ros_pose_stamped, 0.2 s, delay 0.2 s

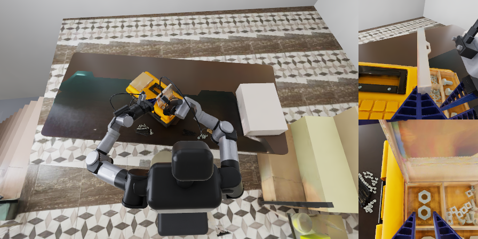R 531 101 217, 42 48 -77, 75 -66 0, 24. L 558 158 313, 69 -67 -25, -66 -74 14, 2. Camera -43 35 1336, 40 -2 -92, -3 -100 1
right_pose: {position: {x: 0.5311, y: 0.1013, z: 0.2172}, orientation: {x: -0.856, y: -0.389, z: -0.311, w: 0.139}}
right_gripper: {position: 0.0237}
left_pose: {position: {x: 0.5580, y: 0.1578, z: 0.3128}, orientation: {x: 0.753, y: -0.244, z: 0.548, w: 0.269}}
left_gripper: {position: 0.0019}

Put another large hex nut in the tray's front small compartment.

right_pose: {position: {x: 0.5231, y: 0.0921, z: 0.2368}, orientation: {x: -0.857, y: -0.388, z: -0.310, w: 0.139}}
right_gripper: {position: 0.0223}
left_pose: {position: {x: 0.5582, y: 0.1579, z: 0.3128}, orientation: {x: 0.753, y: -0.244, z: 0.548, w: 0.269}}
left_gripper: {position: 0.0000}
